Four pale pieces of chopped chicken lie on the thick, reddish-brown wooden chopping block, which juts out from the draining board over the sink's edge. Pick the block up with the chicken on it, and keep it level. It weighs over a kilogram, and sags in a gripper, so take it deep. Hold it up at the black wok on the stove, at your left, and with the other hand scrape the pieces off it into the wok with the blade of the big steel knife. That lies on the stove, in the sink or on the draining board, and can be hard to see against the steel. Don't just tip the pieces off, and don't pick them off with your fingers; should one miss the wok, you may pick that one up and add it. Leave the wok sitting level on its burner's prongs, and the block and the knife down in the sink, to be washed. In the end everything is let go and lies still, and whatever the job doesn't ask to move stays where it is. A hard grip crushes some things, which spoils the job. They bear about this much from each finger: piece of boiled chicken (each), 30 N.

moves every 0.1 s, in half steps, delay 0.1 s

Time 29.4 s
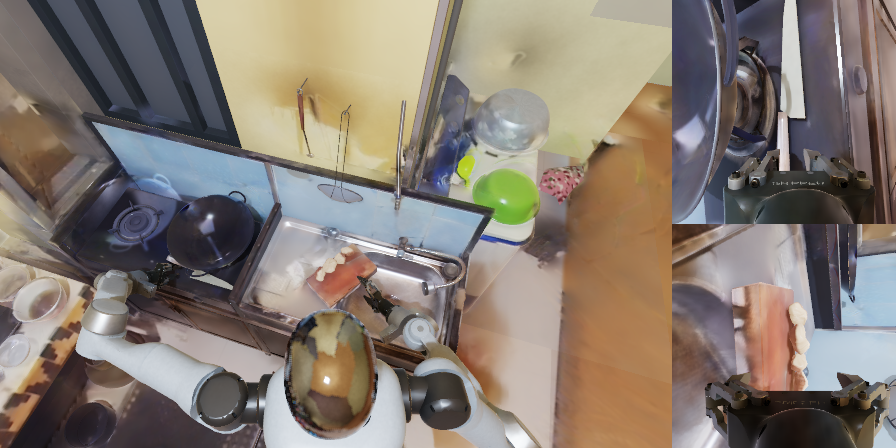C558 R516822389443540572475408532102e606780259 L344841413529577557469564430029e363719316

L503506514506500498500
L494506500
L494502498
hold
hold
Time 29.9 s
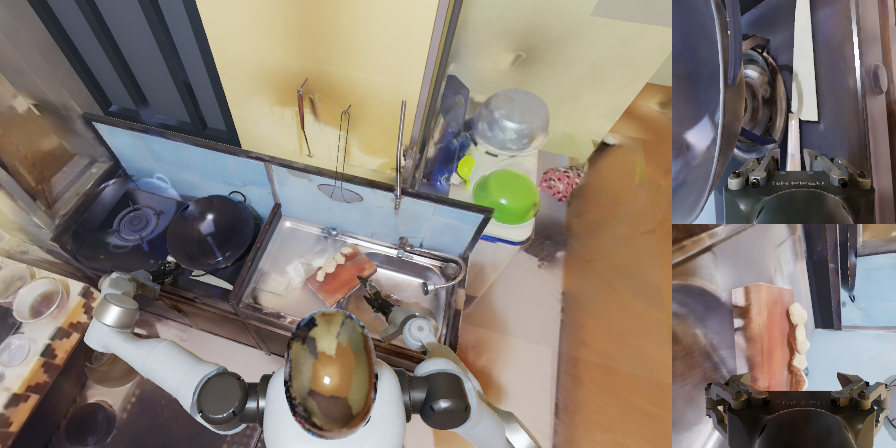C558 R516822389443540572475408532102e606780259 L345842416530573561470568433029e365722320

hold
L500504502
L502508506
L506508508
L506504508
L504506508e515500523
L506508508e516502527
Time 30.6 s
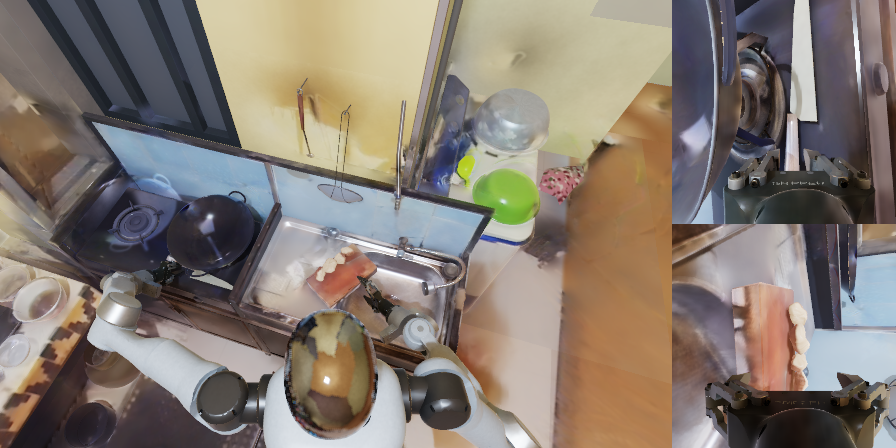C558 R516822389443540572475408532102e606780259 L346844417530573561471568433029e366723322

L504508506
L501504510
L503508510
L506506508
L504506508
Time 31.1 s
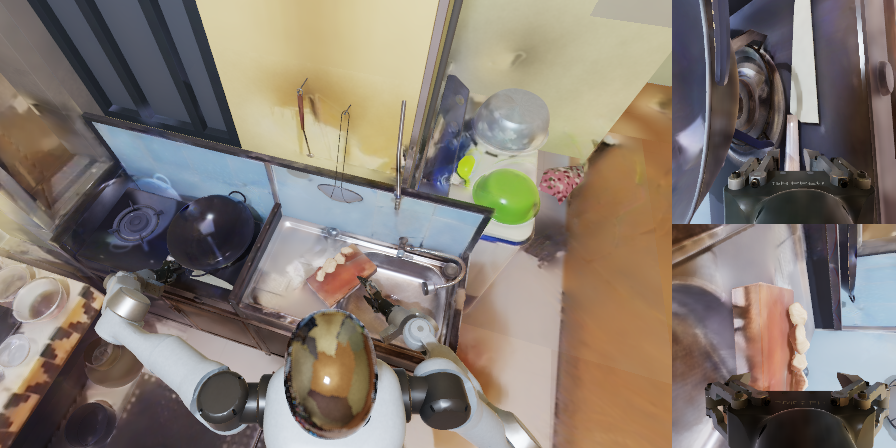C558 R516822389443540572475408532102e606780259 L347846419530574561470568433029e369725326

L504508508e515506519
L506508508e517508521
L504510506
L504514504
L506516502
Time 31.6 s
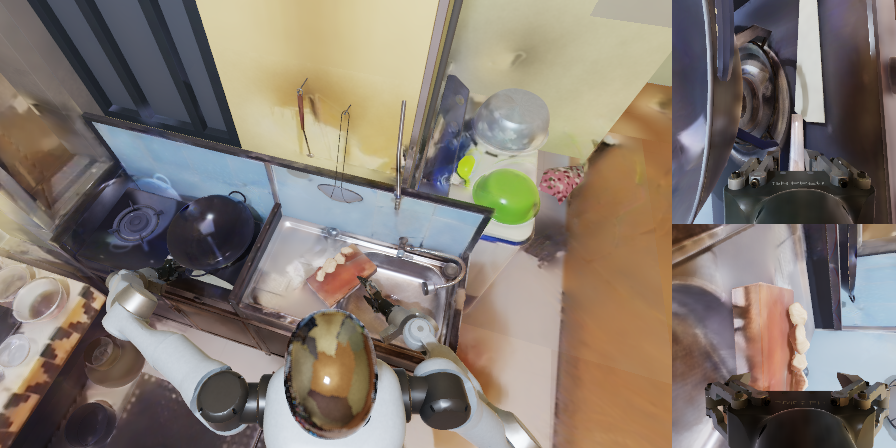C558 R516822389443540572475408532102e606780259 L347846422530573562471569433028e371726329

L500500500500500500500
L500500500
hold
hold
hold
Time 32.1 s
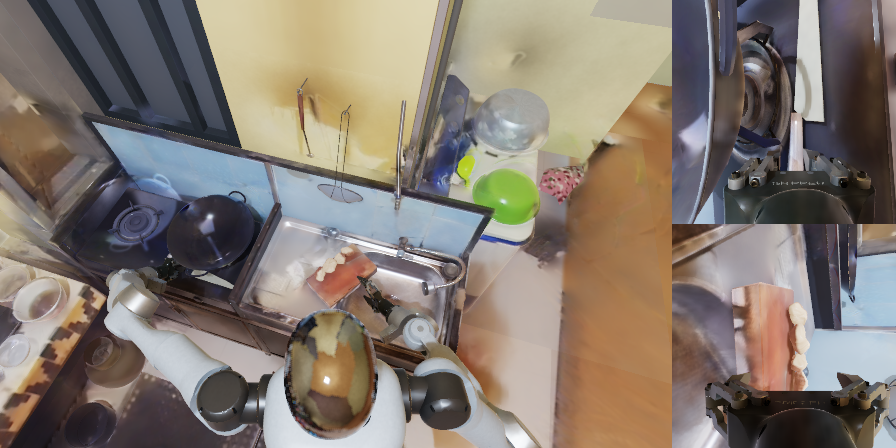C558 R516822389443540572475408532102e606780259 L347847423530572562471569434028e372727329

hold
L502504498500500500471
L500504496500500500471
L500502498500500500481
L498504496500500500483
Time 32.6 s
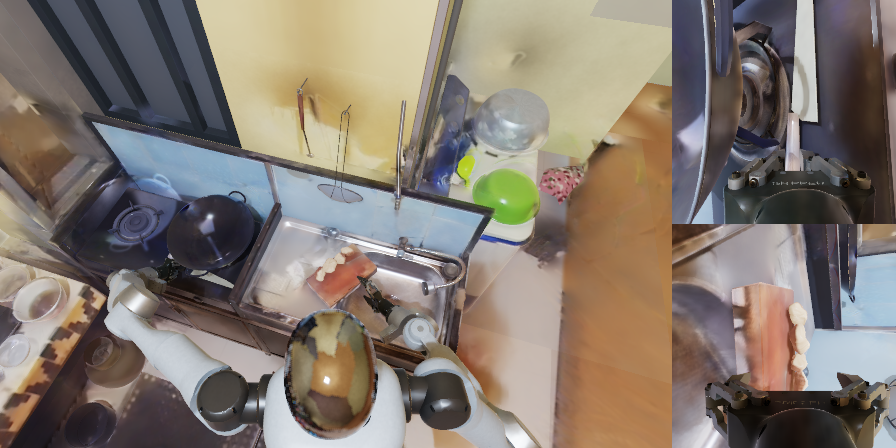C558 R516822389443540572475408532102e606780259 L347847423530572562471569434017e372727329

L493502484500496500483
L488502471500492500483
L483502453500488500490
L483502445500484500490e478458473
L486502441498482498490e478460471
